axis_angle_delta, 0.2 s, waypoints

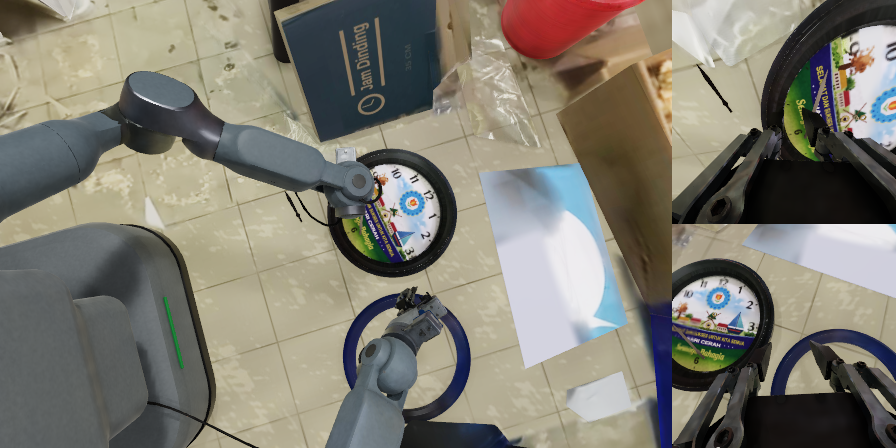R 601 -103 126, 46 19 -87, 37 -93 -1, 56. L 494 179 73, 1 1 -100, 98 -22 0, 25. Camera 431 51 1138, 2 8 -100, 96 -29 0

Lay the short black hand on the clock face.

right position: 0.0 0.0 0.0; gripper: 5.6
left position: -3.5 0.3 0.5; rotation: -0.22 0.04 0.97 4.4; gripper: 2.5
